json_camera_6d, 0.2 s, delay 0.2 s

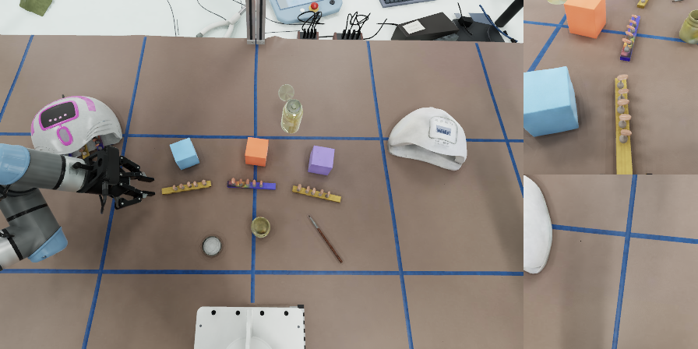R 778 -51 644, -3 35 94, 99 -10 7, 88. L -306 33 774, 58 18 80, 18 92 -34, 38. Camera 796, 2 -35 -94
{"right": {"position": [0.778, -0.051, 0.644], "rotation": [-0.116, -0.932, 0.342, 0.993, -0.098, 0.070], "gripper": 0.088}, "left": {"position": [-0.306, 0.033, 0.774], "rotation": [0.796, -0.336, -0.503, 0.178, 0.925, -0.337], "gripper": 0.038}}

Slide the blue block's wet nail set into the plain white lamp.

{"right": {"position": [0.778, -0.051, 0.644], "rotation": [-0.116, -0.932, 0.342, 0.993, -0.098, 0.070], "gripper": 0.088}, "left": {"position": [-0.281, 0.043, 0.808], "rotation": [0.795, -0.337, -0.504, 0.178, 0.924, -0.337], "gripper": 0.038}}
